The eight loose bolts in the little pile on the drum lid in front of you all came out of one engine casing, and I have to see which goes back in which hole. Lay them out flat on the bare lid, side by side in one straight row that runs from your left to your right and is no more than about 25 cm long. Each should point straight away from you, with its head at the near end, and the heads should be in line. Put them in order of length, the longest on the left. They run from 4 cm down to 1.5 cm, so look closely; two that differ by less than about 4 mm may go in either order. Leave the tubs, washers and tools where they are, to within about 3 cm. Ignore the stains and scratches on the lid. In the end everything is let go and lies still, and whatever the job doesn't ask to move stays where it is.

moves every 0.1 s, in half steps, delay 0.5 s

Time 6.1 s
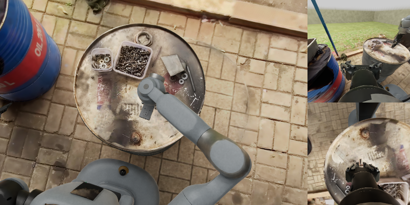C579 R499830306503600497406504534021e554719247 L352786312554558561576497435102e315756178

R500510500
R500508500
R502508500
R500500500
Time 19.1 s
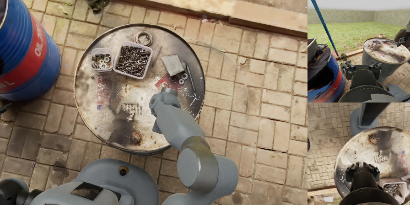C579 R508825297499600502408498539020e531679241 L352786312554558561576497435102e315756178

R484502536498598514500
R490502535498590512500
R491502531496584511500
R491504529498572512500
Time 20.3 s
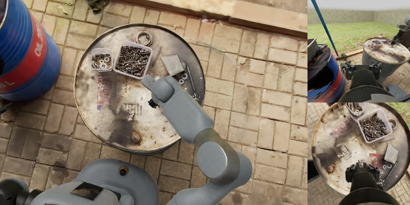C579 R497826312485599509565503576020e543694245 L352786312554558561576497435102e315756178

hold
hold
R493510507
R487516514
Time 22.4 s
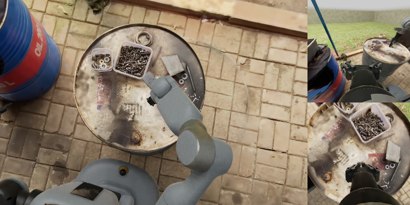C579 R496833315485598510572504569009e531691252 L352786312554558561576497435102e315756178

hold
R500496500
R500490500
R500478500
R500472500
R497476493500490500491
R498482489500482498491
R496486477499462496491e485480493
R496490467497444493491e485480493
R496492455497424491491
R495494448497408491491
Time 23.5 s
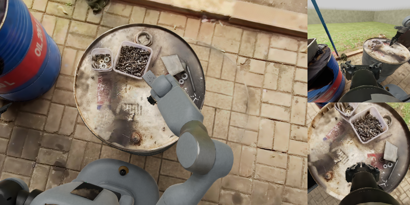C579 R497829315486598510571503570009e531689250 L352786312554558561576497435102e315756178

R494496440495402493491e518500487
R496498440495402495491e539512486
R486502441493404503491
R486506439491402503491
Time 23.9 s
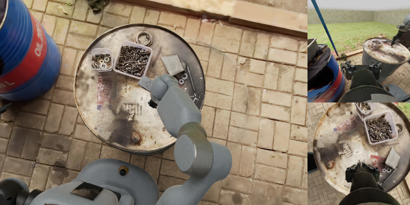C579 R497826310487599505544501590009e529686249 L352786312554558561576497435102e315756178

R492508440493402503491e534520494
R494510442493404505491e550532492
R485512449492422511491
R487512457492434509491
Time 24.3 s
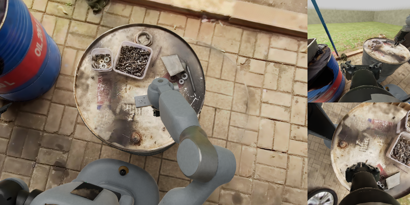C579 R499826299492600495473503596009e532685247 L352786312554558561576497435102e315756178

R493510470495456505491
R493508481497474504491e533530496
R493512491499488504491e537536498
R491518494
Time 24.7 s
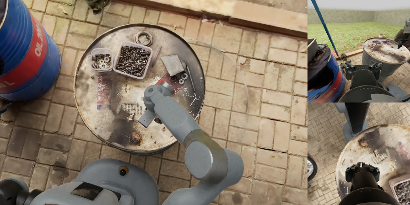C579 R500827290497599487421506561009e536688246 L352786312554558561576497435102e315756178

R494516497
R496512499
R498506502e510514502
Re510512500
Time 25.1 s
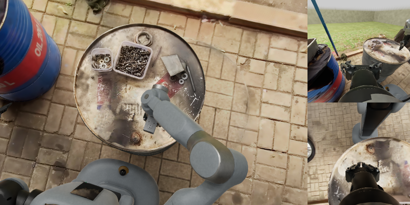C579 R500829285500599483404505529009e540691246 L352786312554558561576497435102e315756178

hold
hold
hold
hold
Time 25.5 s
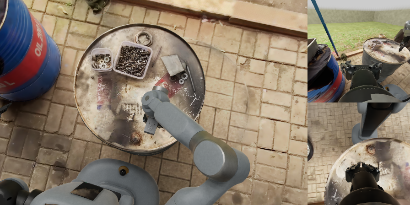C579 R499833284498598482404503528009e543695246 L352786312554558561576497435102e315756178

hold
hold
hold
R500498500500500500514
R500500500500500500508
R500500500500500500505
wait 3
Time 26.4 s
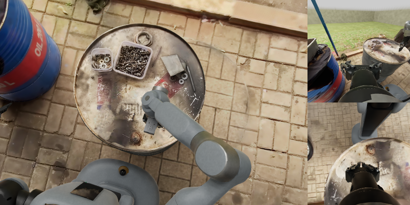C579 R499833284498598483404503528010e544697246 L352786312554558561576497435102e315756178

R500490500
R500480500
R499474508504488503500
R498476512510476504500
R497478528517450507500e534514478
R497480540521428510500e545530475
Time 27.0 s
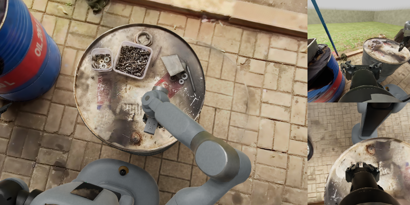C579 R499833284498598483404503528017e544696246 L352786312554558561576497435102e315756178

R493484550517416509500
R495488552516406503500
R510490559515400495500
R514496557510394490500
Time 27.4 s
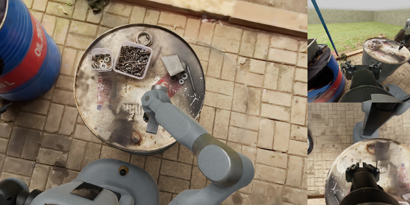C579 R500828288499599488401501514017e545694244 L352786312554558561576497435102e315756178

R512502557504396489500e439486536
R509508556500396488500e425488546
R513510541496420487500e434494541
R514510527494454489500
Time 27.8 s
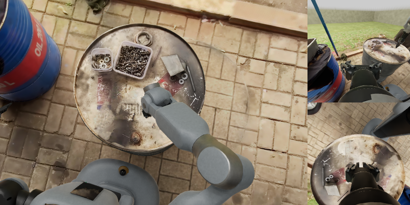C579 R498825301497600502410498456017e543692243 L352786312554558561576497435102e315756178

R506506513497484495500
R501504504
hold
R503502496
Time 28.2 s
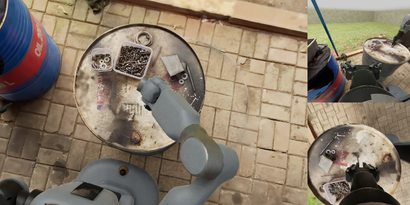C579 R497825312499600506450504414017e534688248 L352786312554558561576497435102e315756178

hold
hold
hold
hold
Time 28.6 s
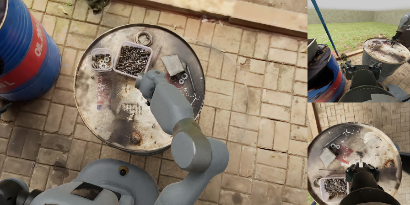C579 R498826315503600504468504405017e528689252 L352786312554558561576497435102e315756178

hold
R505508497
R511516494
R511524494
R505526497
R500522498
R502518500e515520505
R501512504e516518503
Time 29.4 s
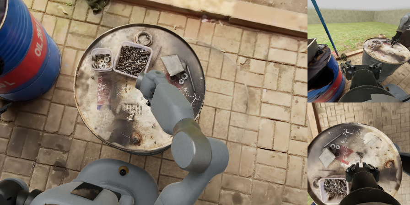C579 R499827315503600503468504405017e528689252 L352786312554558561576497435102e315756178

R499506504
R499500504500500500483
R501500504500500500483
R499500504502500500491
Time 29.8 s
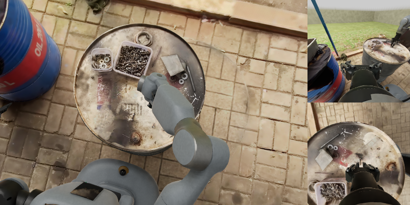C579 R500832314503600503469504405017e529692253 L352786312554558561576497435102e315756178

hold
hold
hold
hold
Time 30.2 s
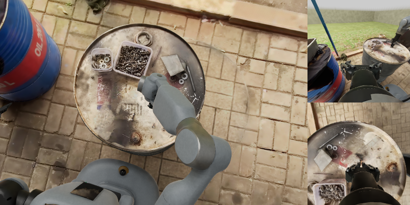C579 R500833314503600503469504405008e531694254 L352786312554558561576497435102e315756178

hold
hold
hold
R500494500
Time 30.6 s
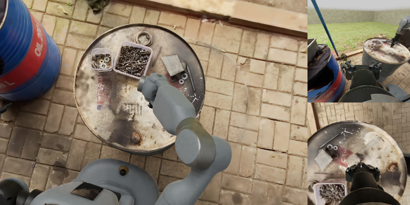C579 R500833314503600504469504405005e531693253 L352786312554558561576497435102e315756178

R500490500
R500480500
R500472500
R496474497500512500496
R491480492500524500496
R479486480500550500496
R469486470500572500496
R458492458498584502496e452460498
R461496457498594498495e425446501
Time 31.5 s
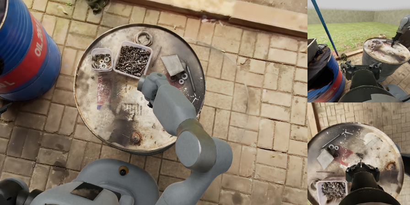C579 R500829314503600503467504406005e531691252 L352786312554558561576497435102e315756178

R463504455499606496495e424454503
R463508447497618493495e432464505
R463514443495622493495e450480508
R466520437493622493495e472496509
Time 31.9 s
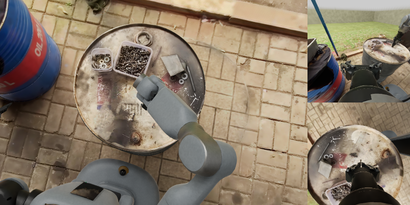C579 R495826310502600502432503427005e532690250 L352786312554558561576497435102e315756178

R475520443493594495495e496510510
R482518454492562497495
R489518480496522499495
R498520500e541540511
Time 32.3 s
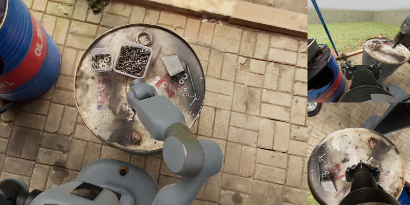C579 R488826304501600502403501474005e523684251 L352786312554558561576497435102e315756178

R500518502e555550510
R496512501
R497504504
R501500504e512510500
